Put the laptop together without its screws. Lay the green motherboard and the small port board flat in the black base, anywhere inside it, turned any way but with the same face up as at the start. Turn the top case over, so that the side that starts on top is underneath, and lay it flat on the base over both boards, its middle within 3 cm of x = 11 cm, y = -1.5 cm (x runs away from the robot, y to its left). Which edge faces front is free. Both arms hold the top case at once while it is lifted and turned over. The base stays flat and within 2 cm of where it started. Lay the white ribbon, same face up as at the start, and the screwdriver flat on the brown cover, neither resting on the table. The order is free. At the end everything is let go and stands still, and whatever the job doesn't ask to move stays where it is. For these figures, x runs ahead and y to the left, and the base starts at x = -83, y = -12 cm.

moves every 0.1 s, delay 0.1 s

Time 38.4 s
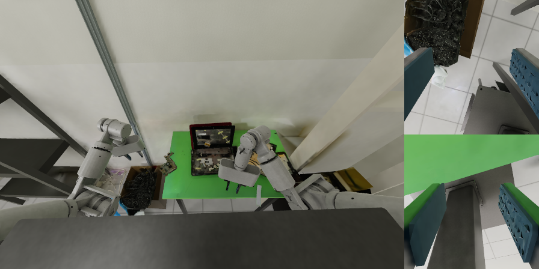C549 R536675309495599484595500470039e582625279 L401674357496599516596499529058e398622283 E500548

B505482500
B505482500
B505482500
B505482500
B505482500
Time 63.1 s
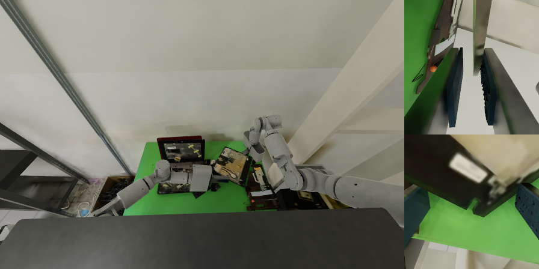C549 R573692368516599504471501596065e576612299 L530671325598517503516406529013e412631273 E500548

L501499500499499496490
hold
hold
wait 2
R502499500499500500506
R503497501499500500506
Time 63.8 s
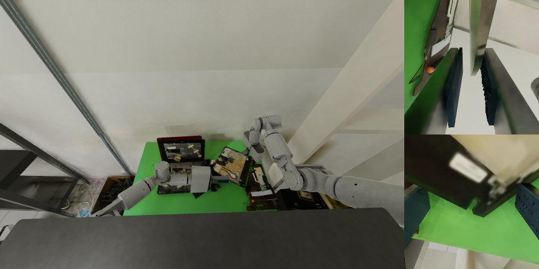C549 R573691367516599503471502596066e576611299 L530672325599513504511405529013e414631272 E500548

R503499502500500500506
R503501503
R500502502
R496503501
R497503500
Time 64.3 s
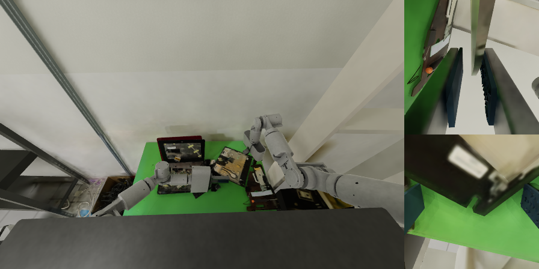C549 R574691368516599503471502596074e577610300 L530671325599513504511405529013e414631272 E500548

hold
hold
hold
R501499501500500500506
R503497502500500500506
R500499503
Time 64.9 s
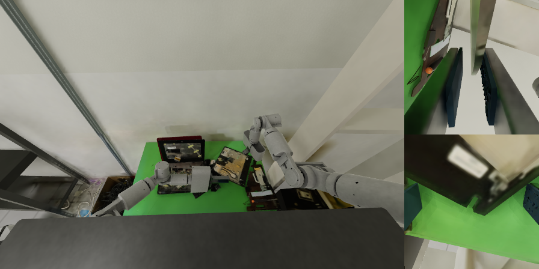C549 R574692369516599503471502596078e577610300 L530671325599513504511405530013e414631272 E500548

R496500504 L499500500500499499490
R495501503 Le495499504
R496503501 Le495498507
R497502500
hold
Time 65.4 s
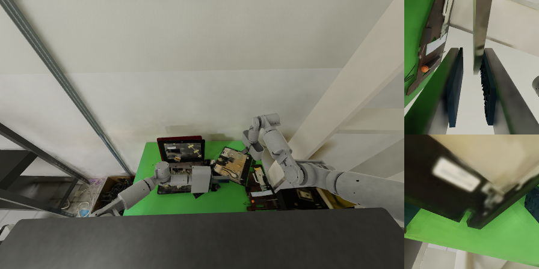C549 R573692370517599503471502596079e576608302 L531670325599511505510405530012e413631273 E500548

hold
hold
hold
hold
hold
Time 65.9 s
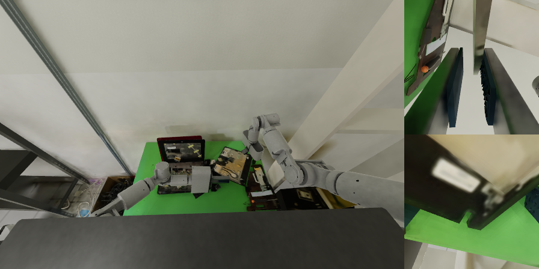C549 R573692370517599503471502596079e576608302 L531670325599511505509405531012e413631273 E500548

hold
R500500500500500500495
R500500500500500500495
R500501500500500500492
R500501500500500500492
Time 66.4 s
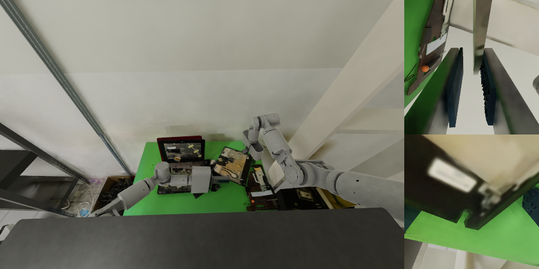C549 R573692370517599503471502596076e576608302 L531670325599511505509405530012e413631273 E500548

R500500500500500500492
R500500500500500500492
R500500500500500500492
R500501500500500500492
R499501500500500501492
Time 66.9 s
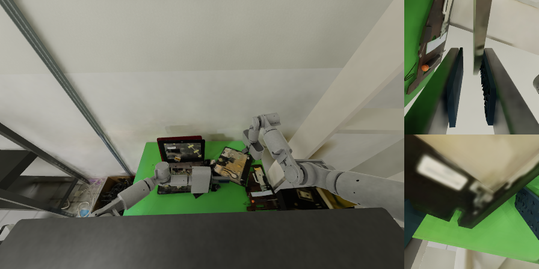C549 R574692371517598504471502596064e576608302 L531670324599511504509405530012e412631273 E500548

R499500500500500501492
R500501499500500500492
R500501499500500500495
R499501499499500500492
R499500500499500500495
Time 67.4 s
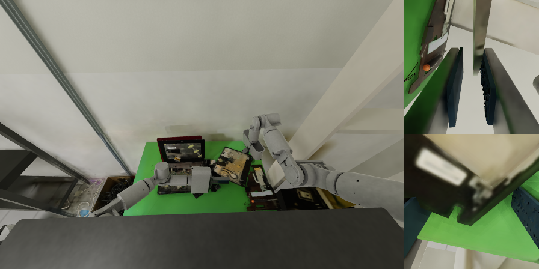C549 R574692371517599504471501596058e576608302 L530671324599511504510405531012e412631273 E500548

R499500500500500500492
R499501500500500500492
R499501500500500500495
R498500499500500501492
R499500499500500501495
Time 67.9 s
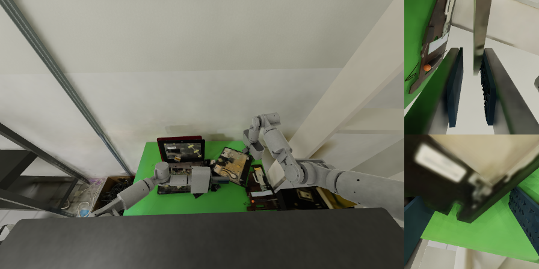C549 R574692371517598503471502596055e576607302 L530671324599512504510405530012e412631273 E500548

R499501499500500500495
R498501499500500500495
R498500500500500500506
R499500500
hold
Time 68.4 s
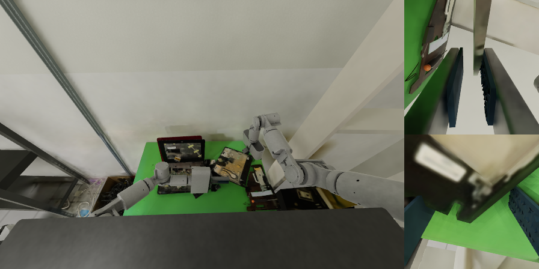C549 R574692371517598504471501596055e576608302 L530671324599512504510405530012e412631273 E500548

R498501499
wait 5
R499497499 L499499500502498499490
R498493498 L498498500505496498490
R496488494500501501500 L495498495510499499490
R495485490499502501500 L492498491512503501490
R488491468499509500500 L475498483507509501490
R481497449500515500500 L460499475503515500490
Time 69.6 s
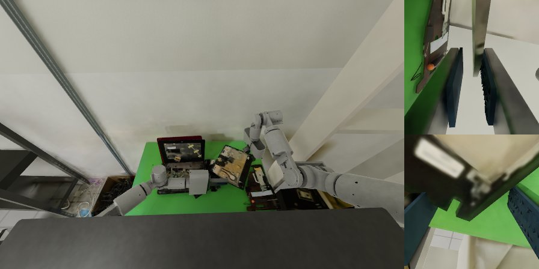C549 R573686367517599503475501597053e575611298 L526670321599510504509402519013e408634269 E500548

R477502441499516501506 L456500475501514500490e466496511
R476502441499516501500e492526460 L457499478501511501490e465498503
R474502441499517500500e494523461 L458501479502506502490
R474502442500516500500 L460501479503502502490
R472501441500516501500 L461502479503501502490
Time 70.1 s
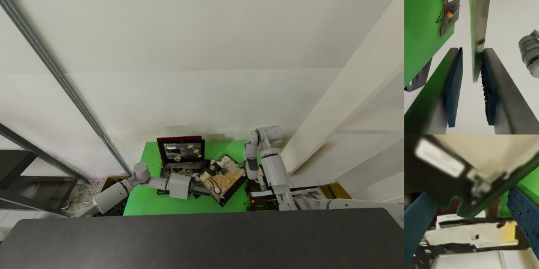C549 R561686336517599498507500600052e569625277 L504669307598512484514402513013e389633268 E500548

R470501440499516501500 L462502480502502502490
R468501441499516499500e490508463 L463500481502502501490
R467501441498516498500e493506466 L464501481503501501490
R466500442497515496500 L465501481503501501490
R464499443497515495500 L466501482503502501490
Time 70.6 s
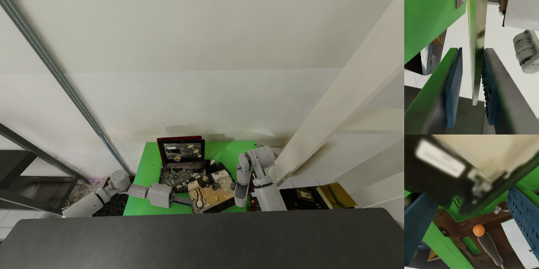C548 R545687301518598492540500592052e561631253 L483670293597516482518402508014e371634254 E500548

R462499443496515495500e480493474 L468501482503502501490e480496479
R461499443495516495500e492496488 L469500482503501501490e482496478
R467505452496513496506 L476504486502501501490
R471510460497511497500 L482506490501502502490
R481516476498508499500e505503501 L492508497501501505490
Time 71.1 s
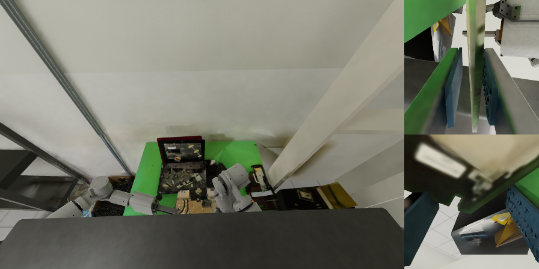C548 R528688272524595479566500575050e554628242 L467672284596520481520402502014e360631245 E500548

R492520492500504501500 L501511502501500506490
R497516497500503501506 L502509502501501505490
R497511497 L501506502500501505490
R497505500e507503508 L501502501
R498502501e507503509
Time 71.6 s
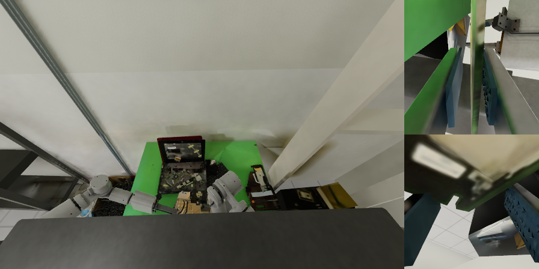C548 R525695267523594476571501570048e555629241 L466675286594529480529404498013e358630247 E500548

R500500500500500500506 L500500500
R500500500500500500500 L500500500500500500490
R492497500500499503506
R497496501
R498499501500500500506
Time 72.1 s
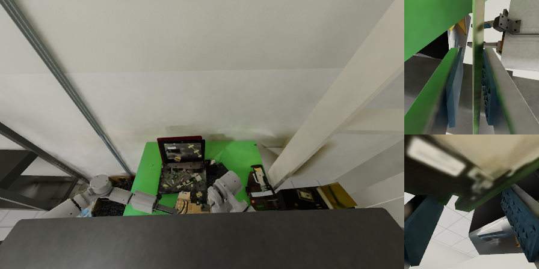C548 R526695266523594475571501570043e557630242 L466675286594529480529404498013e358630247 E500548

hold
R498500501
hold
hold
R499499500497506506531
R499498498493512512531
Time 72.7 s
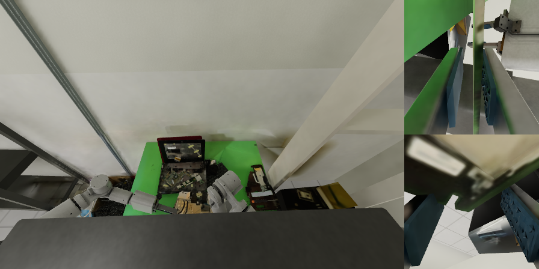C548 R525694266521594474572503569048e558630242 L466675286594529480529404498013e358630247 E500548

R500496495488520520520
R502494494484527526507e533518492
R503495494482530527500e536518490
R503495495482529528500
R505501493484530527500
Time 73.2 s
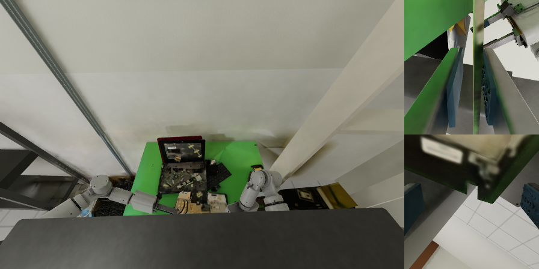C548 R524691264464580452581552525073e569636238 L467675286594529480529404498013e358630247 E500548

R507507493485532525500
R509509497489532527500e521505467
R509509501493531529500e522504472
R508505504495530530500
R506501507497530532500
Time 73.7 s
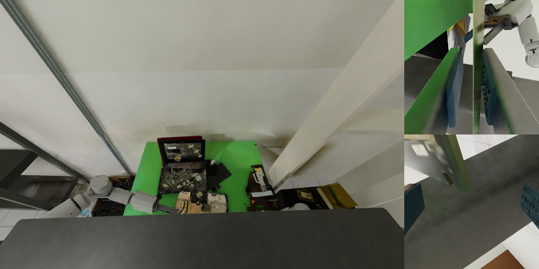C548 R527693262409534476540588472073e579639224 L467675286594529480529404498013e358630247 E500548

R502500511503525522462
R497501515507520511462
R492501515509517506473
R490500514510515502487
R490500514510514501500
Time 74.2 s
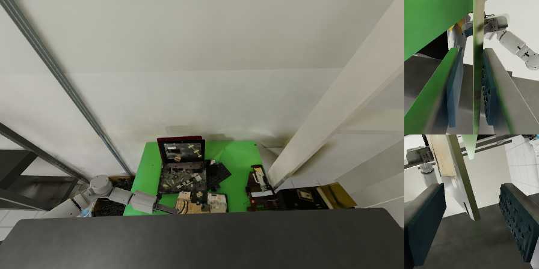C548 R525693269402503517499597476039e579639222 L467675286594529480529404498013e358630247 E500548

R490500514510513502500
R492500510507509501500
R495501507504506501500
R498501503502503501463
R499501501500501500463e502500496
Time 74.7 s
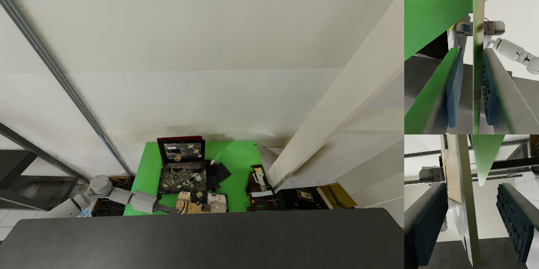C548 R521693274406496534493599491031e574638221 L467675286594529480529404498013e358630247 E500548

R500501500499500500475
R501501500499500500488
R500501500499500499491
R500501500500500500491
R500501499500500500491
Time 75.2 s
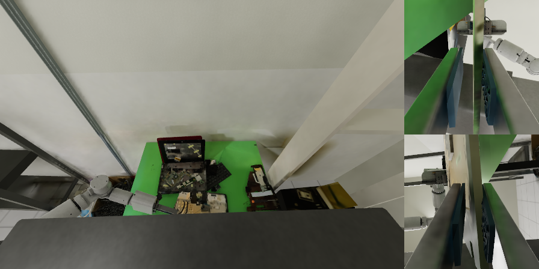C548 R521692274407496535492599492010e574638220 L467675285594529480530405499013e358630247 E500548

hold
hold
hold
hold
R499492499501500502505 L499497499499498497505
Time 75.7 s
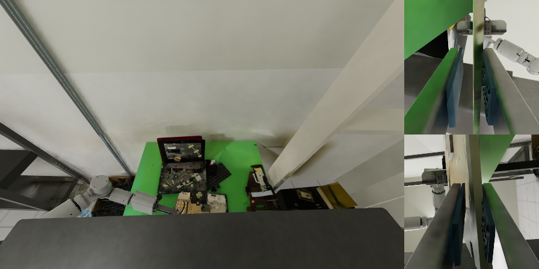C548 R521692274407496535492599492010e574638220 L467675285594529480530405499013e358630247 E500548

R499482498501500504500 L497494499497496495500
R497467497500496501500 L493488499495494492500
R495454496500493498500 L490483499495493488500
R492456496490490502505 L489486501484492491500
R490462498480488506500e496496491 L488490503474491495500
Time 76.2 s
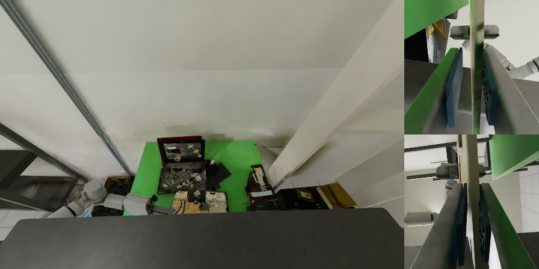C548 R520677273404496528492599486006e568634214 L464669285598513487515402510013e358630240 E500548

R488465501476487504505e501499495 L487492503471491498500
R486467502473485502500 L486494502469492499500
R485469506472486502500 L484496503470492499500
R484470509472488502500 L483497503469492500500e489493486
R484476511471493502500e498502512 L484498502469493503500e484490487
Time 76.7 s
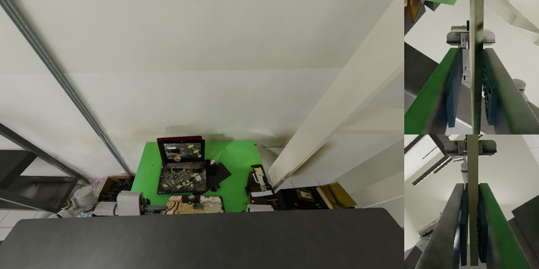C548 R513659275400500505497577436005e564633216 L456664286600503499503422563013e352627234 E500548

R484481512470496502505e500501507 L484498501469494505500
R485484513470497501500 L483499501469495506500
R484486515470498500500 L483500501469495506500
R483488516470499500500 L482500501469496507500
R483490517470499500500e495499511 L482500500468498507500
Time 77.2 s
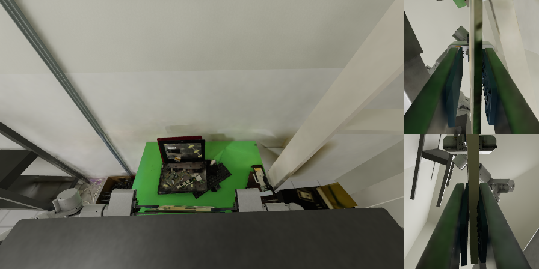C548 R504651282400500499501527404005e559632224 L448663286599512505499473596013e341617233 E500548

R483493518470499500500e501502511 L482501501469498507500
R484497518470498500500 L482502501469499507500
R483501520470497500500 L483503500469499507500
R482503523470496500500 L483503499470498507500
R483508524470495500500e507503531 L483505499469498506500
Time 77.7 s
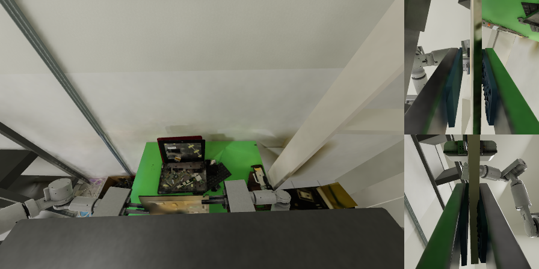C548 R496649291400501496504472404005e555631233 L440663286597523497497528596013e331605242 E500548

R483511523470495500500e513505531 L484506500469499506500
R484514522470495499500 L485504501469500505500
R484515523470495499500 L485502502469500504500
R493516530472500495500 L494504515471498505500
R503518538473504490500e512500522 L502506528474497506500
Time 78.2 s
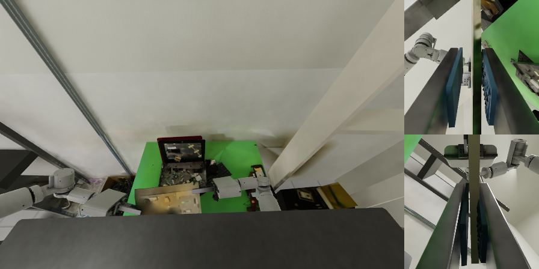C548 R485657305401500487508419442005e558630254 L431665286595525482490581558013e331601256 E500548

R506520538477505488500e516501520 L506508533479497506500
R508521537482505486500 L507511534483497507500e523511526
R509521534485504486506 L507513533487497508506e522510524
R508522532488503487500 L507515532491498508500
R508521531492502487506 L506517531494499509500
